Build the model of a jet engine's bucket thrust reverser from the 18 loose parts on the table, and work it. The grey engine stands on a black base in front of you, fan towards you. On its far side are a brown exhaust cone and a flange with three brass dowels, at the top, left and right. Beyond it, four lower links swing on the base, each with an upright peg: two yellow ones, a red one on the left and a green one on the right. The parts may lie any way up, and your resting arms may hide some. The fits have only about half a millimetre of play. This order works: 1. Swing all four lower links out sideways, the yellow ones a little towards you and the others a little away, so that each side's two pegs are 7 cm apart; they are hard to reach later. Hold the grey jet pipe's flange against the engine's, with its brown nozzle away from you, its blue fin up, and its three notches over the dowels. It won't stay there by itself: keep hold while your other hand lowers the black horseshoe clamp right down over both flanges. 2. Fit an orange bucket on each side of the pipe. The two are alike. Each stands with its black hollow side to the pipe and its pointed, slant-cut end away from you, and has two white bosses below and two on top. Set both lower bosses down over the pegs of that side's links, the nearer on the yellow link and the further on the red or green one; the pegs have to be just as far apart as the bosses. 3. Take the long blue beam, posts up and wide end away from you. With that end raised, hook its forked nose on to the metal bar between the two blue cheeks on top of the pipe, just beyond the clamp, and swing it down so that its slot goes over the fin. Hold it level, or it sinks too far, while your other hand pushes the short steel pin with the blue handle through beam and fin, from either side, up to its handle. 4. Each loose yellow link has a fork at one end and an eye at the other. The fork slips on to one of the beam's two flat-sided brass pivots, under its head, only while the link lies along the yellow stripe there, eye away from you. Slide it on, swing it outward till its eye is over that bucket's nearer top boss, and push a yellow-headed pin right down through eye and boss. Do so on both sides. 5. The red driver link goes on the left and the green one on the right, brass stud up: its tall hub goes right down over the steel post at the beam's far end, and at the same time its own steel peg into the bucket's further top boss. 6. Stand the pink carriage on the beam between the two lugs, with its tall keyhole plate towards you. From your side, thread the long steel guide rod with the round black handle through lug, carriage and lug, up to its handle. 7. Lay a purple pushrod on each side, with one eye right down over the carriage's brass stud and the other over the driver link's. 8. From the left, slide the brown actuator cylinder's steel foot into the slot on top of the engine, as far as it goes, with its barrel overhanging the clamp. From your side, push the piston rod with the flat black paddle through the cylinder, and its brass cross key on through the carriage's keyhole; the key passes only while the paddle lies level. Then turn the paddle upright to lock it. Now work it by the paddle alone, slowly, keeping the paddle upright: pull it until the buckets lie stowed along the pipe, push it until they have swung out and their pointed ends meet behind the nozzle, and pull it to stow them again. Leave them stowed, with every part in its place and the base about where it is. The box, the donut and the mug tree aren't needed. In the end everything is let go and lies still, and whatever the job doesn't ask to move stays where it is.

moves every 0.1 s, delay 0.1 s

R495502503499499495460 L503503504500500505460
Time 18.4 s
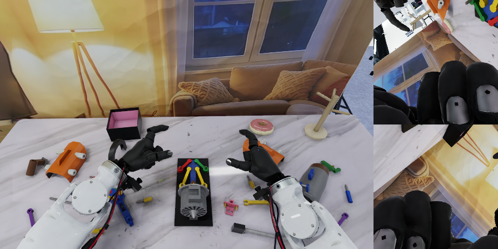C546 R538637351414534538459498409094e583616225 L486630349599505512487517598095e414615237

R489503506498499490460 L505506508500500509460
R483504509497497486460 L508508510501500513460
R480506511496497483479 L508511512501500516478
R479508512496497482491 L509514512501500517491
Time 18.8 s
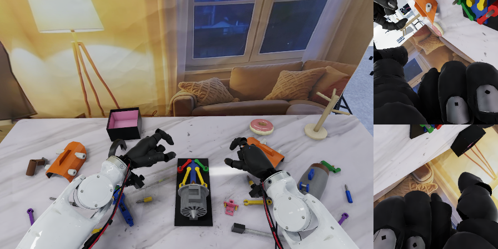C546 R533641354422553533461500408030e583615229 L488634353596523513483514598029e415614241

R478508511497496482500 L508515512501500518500
R479510511496496482500 L509516510501500518500
R479512511496496482500 L510515510501500517500
R480513511496497482500 L509517509500500517500
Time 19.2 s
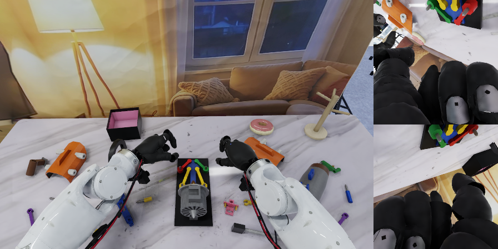C546 R526646358435571527465504406030e582615237 L490641357589544515480508598029e416613246

R481515510496497482500 L508518508500500518500
R482516510496496482500 L508518508501500518500
R483518509495496481500 L508518507501500518500
R485518508496497482500 L507519506501500518500
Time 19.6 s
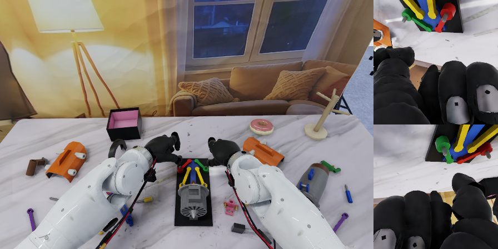C546 R520653361456588519471506405030e579613247 L492649361574566516477502597029e418612253

R487516507497497484500 L507519505501500516500
R492511504497498490500 L506512503500500510500
R494509504498499495500 L505510502500500509500
R496511503499499496500 L502510503500500510500
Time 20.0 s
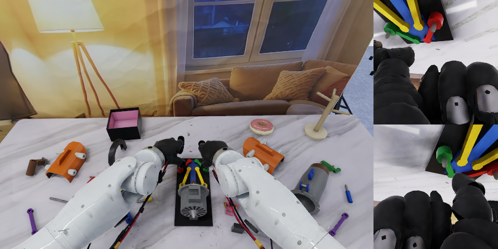C546 R516659363472595514475507403030e574612255 L494655362559579517477496597029e422610258

R496512502499499496500 L504511502500500509500
R497508502 L503506502500500505500
R498503501 L503506501500501503500
L501506501
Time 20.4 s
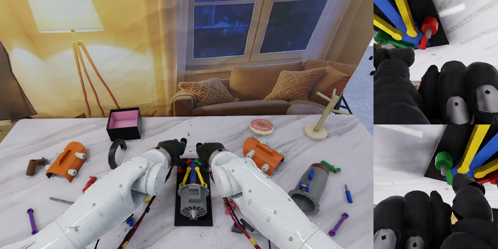C546 R515663364476596512476506403030e572611256 L495659363551584517477494597029e424610261

L501507501500500502500
L501508501
L502508501500500502500
L501505500
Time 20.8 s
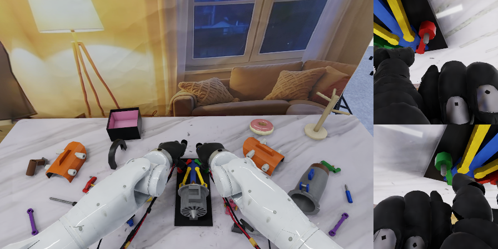C546 R515663364476596512476507403030e572611257 L495662364549586517477493597029e426610261

L502501500
hold
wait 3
R500504501 L500504501
R500508501 L500508501
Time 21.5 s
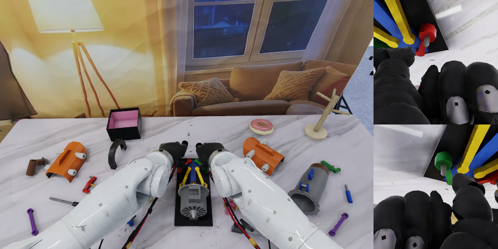C546 R515663364476596513476507403030e572611257 L495663364548586517478493597029e426610261

R501512500 L498512500
R502514501 L497514500
R507510504500497500500 L492511503500503500500
R511505506500494500500 L489505506499506500500
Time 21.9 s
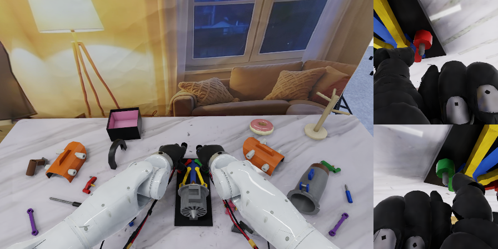C546 R515667365476596512479507403030e571611258 L495667364548586516480493598029e427609262

R514500512500492499500 L485500512500508501500
R515500516500490499500 L484499516500510501500
R513499519500489500500 L486500518500512500500
R511500519500489500500 L487499520500511500500
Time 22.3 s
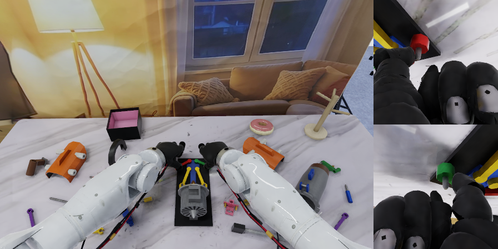C546 R519667370474596509494507400030e573608262 L491667369551586508496493600029e426606267

R507500517500490499500 L491499518500509501500
R504500515500492499500 L496499516501508501500
R502500511500495500500 L499499511501506500500
R502500507500497500500 L498500507500503500500
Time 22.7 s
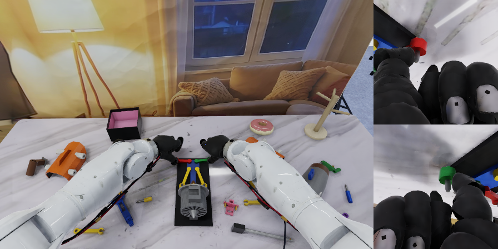C546 R520667376473596506506508400030e572604268 L488667375551586503508493599029e428602272

R501500503 L499499503
R501499501 L500498501
R500495499 L501494499
R500491497 L501491497
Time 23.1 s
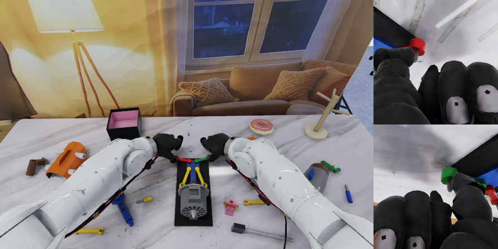C546 R521666376474596505508508401030e572602270 L489666376550586502509493599029e428601274

R500487496 L499487497
R501485496 L498485497
R501490498 L498490499
R501497499 L499497499
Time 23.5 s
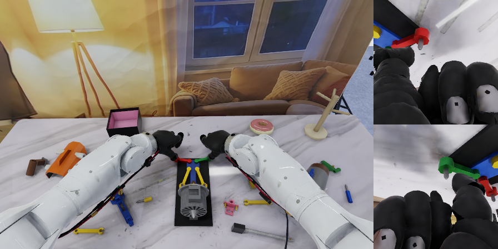C546 R520661376474596506508508401030e574603269 L489661375551586502509492599029e425601273

R501502499 L499501499
R501501499
L498501499
L498501499
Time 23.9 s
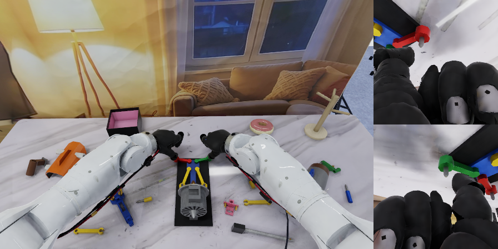C546 R520661375473596505507508401030e574603268 L489661375551586502509493599029e425601273

hold
hold
hold
R496500489500502503500 L503500491500498500500
R492500478500504506500 L506500483500496500500
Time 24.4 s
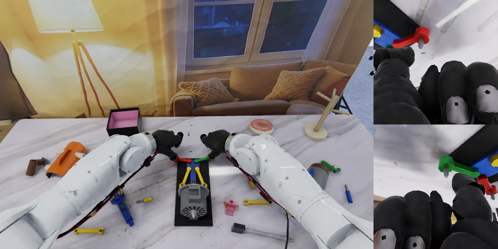C546 R520661375473596506506508401030e575603267 L488661374550586502508493599029e424601272

R488503468499505509500 L510501476500496500500
R486503464499505510500 L511501474500495500500
R487503467500504509500 L510501477500496500500
R488502469500504509500 L511501474500495500500
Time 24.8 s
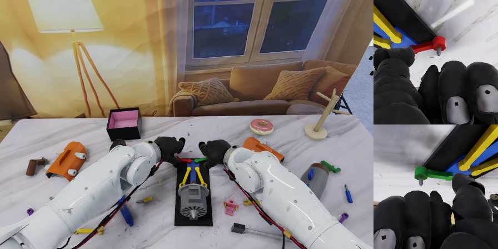C546 R516661364462592508498508400030e579609257 L491661366550586506500493600029e421605265

R489501472500505508500 L510501473500494500500
R490502475500504507500 L512502473499496499500
R492501480500502505500 L509502479499497500500
R495501486500501503500 L507501484500498500500
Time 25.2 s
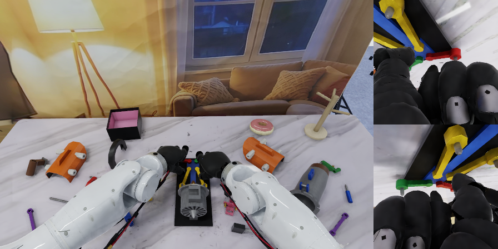C546 R512662352453587511491507401030e580613246 L495661356549586510491493599029e419609258

R496500491 L506501486500498500500
R497500493 L504501489
R498500495500501501500 L504501490500499500500
R498500495 L503501492
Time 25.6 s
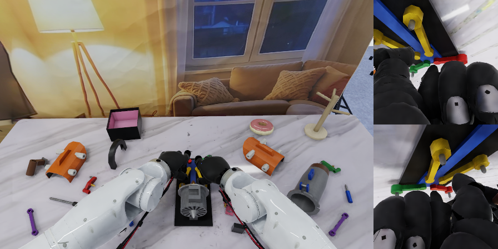C546 R511662349451587511490507401030e581614243 L497661352549586512489493599029e419610256

R498500497 L503501494500499500500
L502501495
L503501493
L504501493
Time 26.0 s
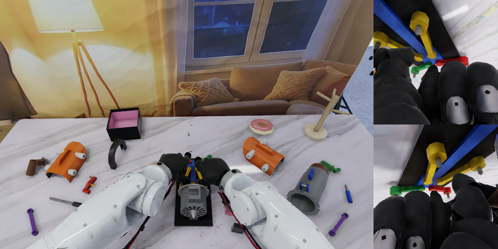C546 R510662349451586511489506401030e581614243 L498661349549586512487493599029e419611254

L502501496
hold
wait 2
R500504500 L500505499
R500509500 L500509499
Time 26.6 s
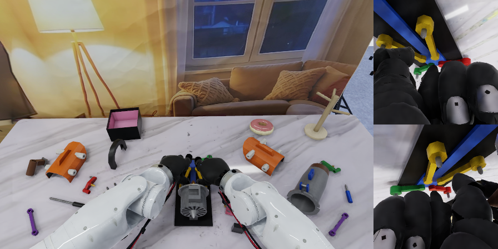C546 R510662349451586512489507401030e581614243 L498662349549586512488493599029e419611254

R502515499 L499514499
R503517499 L499515500
R507511500500498500500 L494510501500502500500
R511505501500496500500 L491504501500503500500
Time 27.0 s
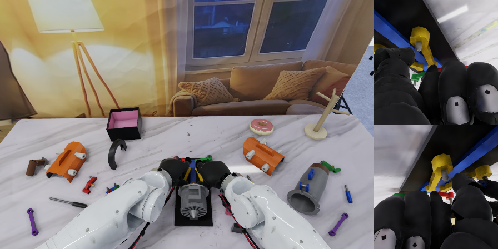C546 R511667348450586511491507401030e581614243 L497667348549586511489493599029e418611253

R516501505500494500500 L486500505500505500500
R518500509500493499500 L484499507500506500500
R519499512500493499500 L483498511501506500500
R518499513500493499500 L485499512501507500500
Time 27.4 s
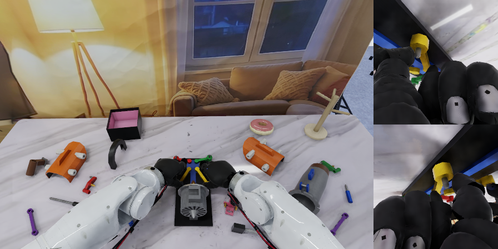C546 R516668350450586506500507400030e583612246 L493668349550586507497493600029e415610254

R517499514500493500500 L485499513500507500500
R515499515500493500500 L485498514500506501500
R513499516500493499500 L487498515501506501500
R512499517501493499500 L489498515501506500500
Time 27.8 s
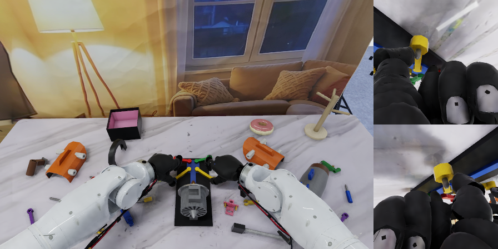C546 R521668354449586500511507401030e584609252 L488668353550586502507493600029e413607257

R508499516501494500500 L491499514500505500500
R507500514500495500500 L493499513500505500500
R504499511500496500500 L497498511500504500500
R503499509500498499500 L498498509500503500500
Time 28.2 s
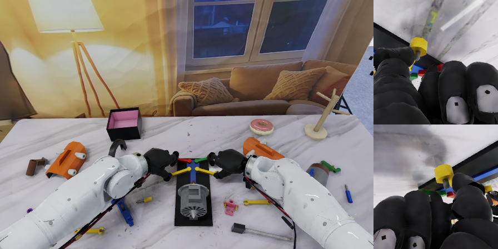C546 R524668359449586496520507402030e582606259 L484668358550587498515493599029e413605261

R501499505 L501497505
R500498502 L501497502
R500494499 L503493499
R499490498 L503490498
